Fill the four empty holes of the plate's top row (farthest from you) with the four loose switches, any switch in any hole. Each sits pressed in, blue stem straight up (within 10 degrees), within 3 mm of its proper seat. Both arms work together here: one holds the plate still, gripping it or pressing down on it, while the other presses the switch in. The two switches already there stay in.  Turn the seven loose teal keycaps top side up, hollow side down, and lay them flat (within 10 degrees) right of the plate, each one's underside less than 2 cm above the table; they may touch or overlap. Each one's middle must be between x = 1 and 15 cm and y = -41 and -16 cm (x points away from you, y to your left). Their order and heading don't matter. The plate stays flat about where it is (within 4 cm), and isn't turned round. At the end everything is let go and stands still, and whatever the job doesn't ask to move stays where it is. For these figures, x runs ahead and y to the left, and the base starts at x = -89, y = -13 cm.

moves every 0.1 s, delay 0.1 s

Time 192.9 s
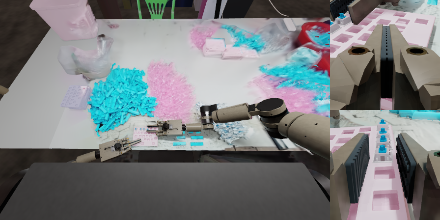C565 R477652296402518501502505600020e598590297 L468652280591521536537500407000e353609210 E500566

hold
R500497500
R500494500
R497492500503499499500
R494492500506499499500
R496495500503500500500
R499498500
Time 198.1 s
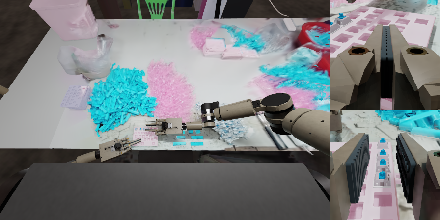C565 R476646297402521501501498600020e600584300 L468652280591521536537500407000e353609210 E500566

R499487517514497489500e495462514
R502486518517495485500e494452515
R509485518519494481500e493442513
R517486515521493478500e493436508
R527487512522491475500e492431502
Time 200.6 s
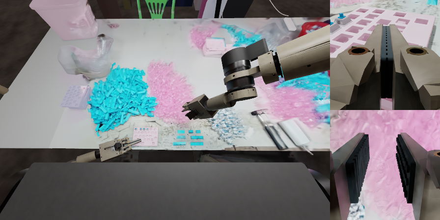C565 R530633314479594526434466567020e588511294 L468652280591520536537500407000e353609210 E500566

R540533521499517480500e472525505
R542530515498518478500e468528503
R537524506497519479500e467530500
R528517497497517481500e469528497
R518511490497514485500e473525495
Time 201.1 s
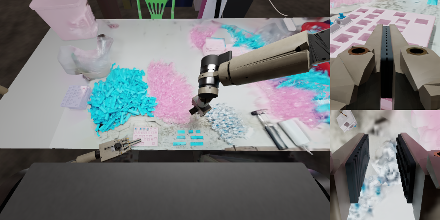C565 R549646321522595523451490587020e575522295 L468652280591520536537500407000e353609210 E500566

R509506488497510489500e480519495
R503503491497506494500e488512497
R499501497e496504499
hold
hold
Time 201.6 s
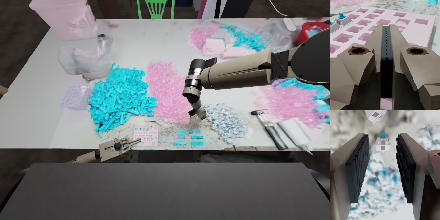C565 R553648317538591515463500593020e567530293 L468652280591520536537500407000e353609210 E500566

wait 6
R502505500
R505509501
R506510501
R505510501
R503508501
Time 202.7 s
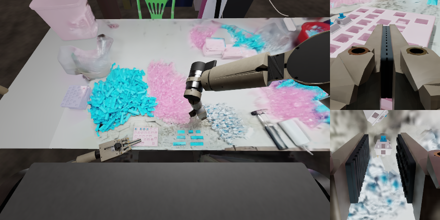C565 R555652317538591515462500593020e568532294 L468652280591520536537500407000e353609210 E500566

R502505500e506508506
R502504500e507508507
R501505499
R502505500
R502504501
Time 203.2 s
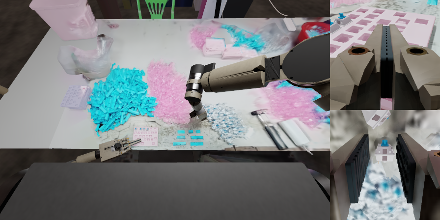C565 R556654317538591515462500593020e569535296 L468652280591521536537500407000e353609210 E500566

R501502501501501500489
R500501500501501500489
R500501500500500500493
hold
hold
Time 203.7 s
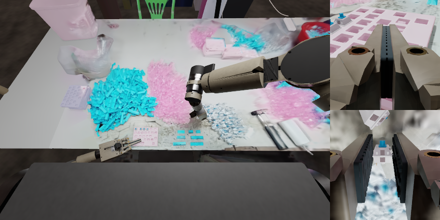C565 R556655318538591515463500593014e570535296 L468652280591521536537500407000e353609210 E500566

hold
R500495500500500500505
R500490500
R500485500e508492503
R500481500e510490504
R499478500
R500476500
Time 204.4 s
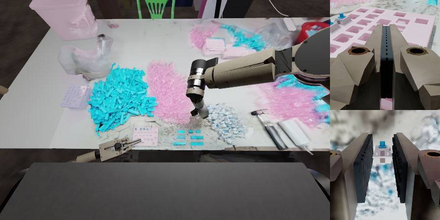C565 R556646318538591515463500593014e572531296 L468652280591521536537500407000e353609210 E500566

R500486500
R500497501
hold
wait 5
R498501501500499501500e502499501
R493501504499497505500e507495502
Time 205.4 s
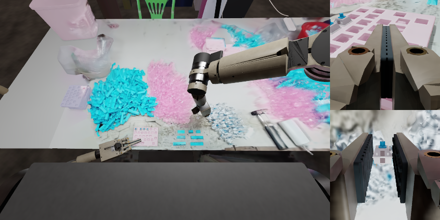C565 R556643318537591516463499593014e575526296 L468652280591521536537500407000e353609210 E500566

R486500508499494510500e514490503
R480497511500492514500e520486504
R474493511501490517500e524484503
R469487512502489518500e526482502
R465480511503488519500e527481500
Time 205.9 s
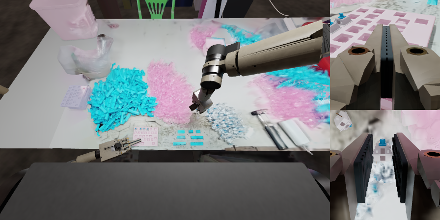C565 R543640324507598520449486585014e584519297 L468652280591521536537500407000e353609210 E500566

R464474509504489520500e528481499
R467470507505490519500e526482497
R471470505505491516500e523485496
R479475502504494511500e516489497
R488485501502496507500e510494498
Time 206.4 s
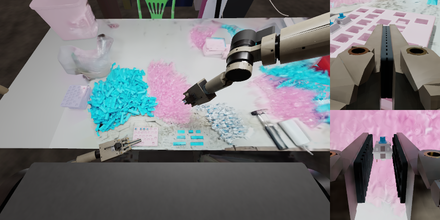C565 R525625327471592526443461572014e596511296 L468652280591521536537500407000e353609210 E500566

R496495501501499503500e504498499
hold
hold
hold
hold
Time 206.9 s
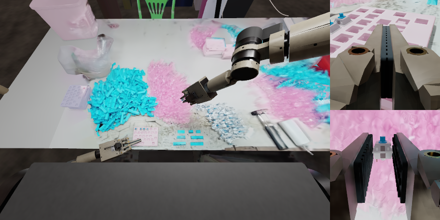C565 R524623327468591527443459571014e598512297 L468652280591521536537500407000e353609210 E500566

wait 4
R497502501499500501500e501504502
R488505504499501505500e501511507
R477510507499503510500e502520512
R468514509498505515500e502530516
R461517508496505519500e503538517
R456520505494506522500e503547518
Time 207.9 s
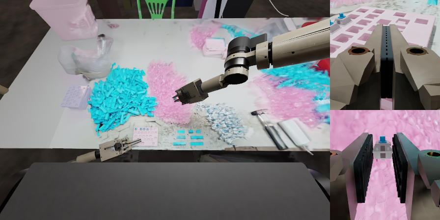C565 R512628330453584527455451575014e599521301 L468652280591521536537500407000e353609210 E500566

R456522500492507524500e504554516
R458522492489506526500e504559513
R461521485486505526500e505562508
R467522478484504525500e506565503
R476523471482503523500e504563497
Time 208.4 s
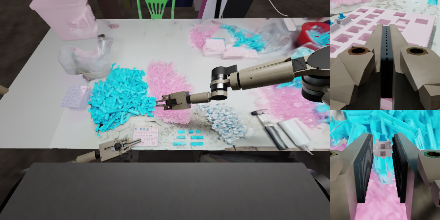C565 R488638327420557519489454588014e601551307 L468652280591520536537500407000e353609210 E500566

R482521464481502522500e504561492
R488520460481501519500e504557488
R493518457482500517500e504551485
R497515459483499514500e503543484
R501514463485498510500e503534485
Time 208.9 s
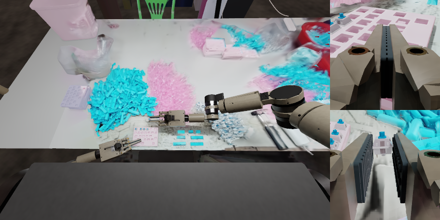C565 R480648304403525504502489599014e603582302 L468652280591521536537500407000e353609210 E500566

R502510472489498507500e502525488
R501506484494499504500e501514493
R501503495e500505497
hold
hold
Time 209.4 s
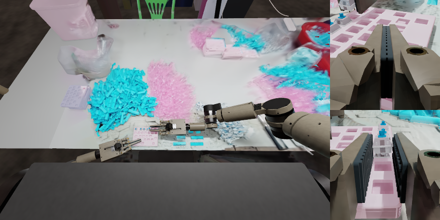C565 R481650296402518501501500600014e604591298 L468652280591521536537500407000e353609210 E500566

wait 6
R501500499497500500500
R503500499494501500500
R502501500497501500500
R501502500
R500503500
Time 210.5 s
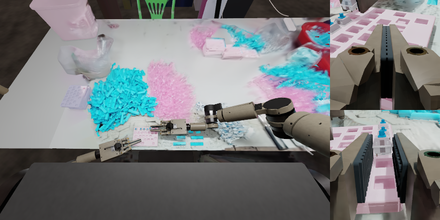C565 R482651296402518501502505600014e604590298 L468652280591521536537500407000e353609210 E500566

R500503500e493497502
R500502499e493496502
R500503499
hold
hold
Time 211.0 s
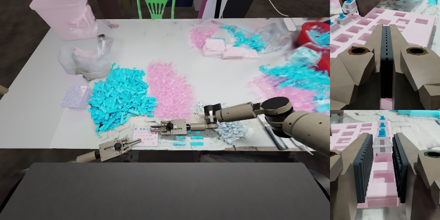C565 R482652296402518501502505600014e602590298 L468652280591521536537500407000e353609210 E500566

R499500500500500500514
R499500500500500500505
R500501500
hold
hold
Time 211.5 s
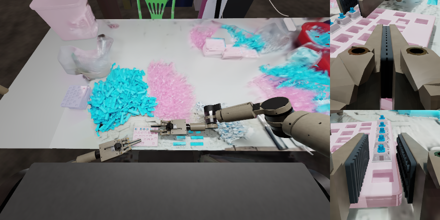C565 R482652296402518501502504600020e602590298 L468652280591521536537500407000e353609210 E500566

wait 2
R500497499
R500494499
R497493500503499499500
R493492500506499499500
R495494500503499500500
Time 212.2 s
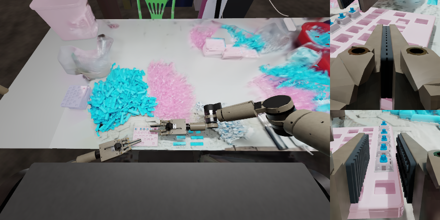C565 R481649296402519501501501600020e603588299 L468652280591521536537500407000e353609210 E500566

hold
hold
hold
hold
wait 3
R501501500500500500489
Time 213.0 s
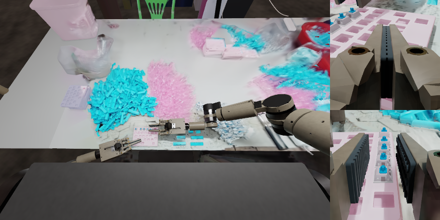C565 R480648296402519500500500600020e602587299 L468652280591521536537500407000e353609210 E500566

R502502500500500500489
R502503500500500500493
R502502500
R502502500
R501502500
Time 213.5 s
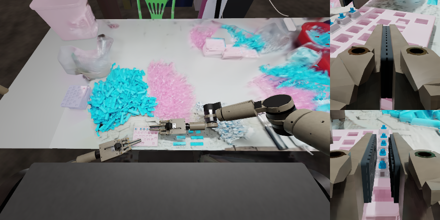C565 R481649296402519500500500600009e602588299 L468652280591521536537500407000e353609210 E500566

R501502500
R501502499
R500503499
R500503500
hold
